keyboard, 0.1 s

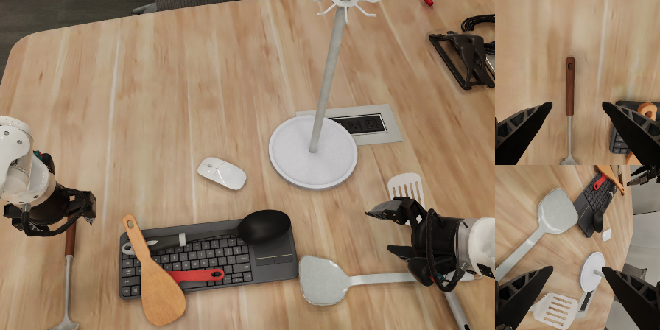R 244 672 302, -51 74 44, -55 -68 49, 82. L -351 734 339, 2 100 6, 98 -3 18, 82. Camera 800, 0 84 55, 100 0 0

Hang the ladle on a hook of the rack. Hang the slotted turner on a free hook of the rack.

R> d7 f3 s2 q3 l3 L> a5 r2 w1 i1 j1
